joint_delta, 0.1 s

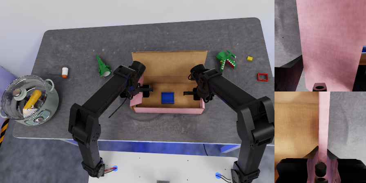R joints 22 114 77 -51 3 23, 345 -178 25, 6 -4 -100, -2 -100 4, 8. L joints -27 112 88 -61 2 -26, 343 131 71, 6 -5 -100, -1 -100 5, 61. Camera -13 2 944, 40 14 -91, 4 -99 -13

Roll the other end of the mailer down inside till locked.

R509502501502484500492 L490514513481469491499
